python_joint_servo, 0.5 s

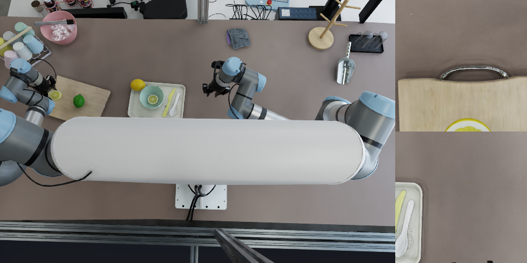R joints 34 -52 102 -88 117 72, 423 -47 174, 0 22 -98, -1 -98 -22, 40. L joints -76 -86 -78 -120 -135 -92, 456 817 77, -1 0 -100, 95 -32 -1, 59. Camera -163 19 1561, 27 0 -96, 1 -100 0
right.servo_j([0.590, -0.908, 1.777, -1.528, 2.048, 1.251])
right.gripper.move(0.040)
left.servo_j([-1.329, -1.505, -1.356, -2.101, -2.351, -1.604])
left.gripper.move(0.059)

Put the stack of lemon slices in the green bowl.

left.servo_j([-1.291, -1.480, -1.509, -2.010, -2.341, -1.657])
left.gripper.move(0.018)
